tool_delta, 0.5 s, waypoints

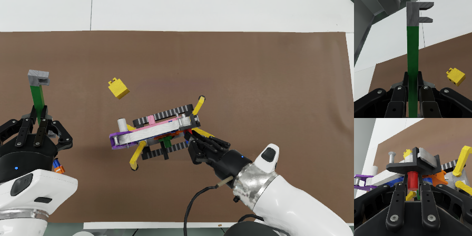R 41 493 8, -62 57 53, 74 66 16, 20. L -285 375 55, -26 51 82, 89 45 0, 14. Camera 748, 0 99 11, 100 0 0

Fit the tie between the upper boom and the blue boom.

R500500500500500500480 L520606443527525569486
